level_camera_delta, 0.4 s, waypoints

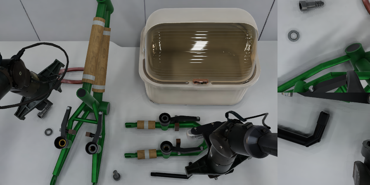R 154 804 260, 0 100 0, 97 0 26, 12. L -266 674 431, 8 93 35, 60 -33 73, 34. Camera 852, -5 84 54, 100 5 0

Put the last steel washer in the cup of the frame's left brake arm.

R500500500500500500488 L459618479458482506501
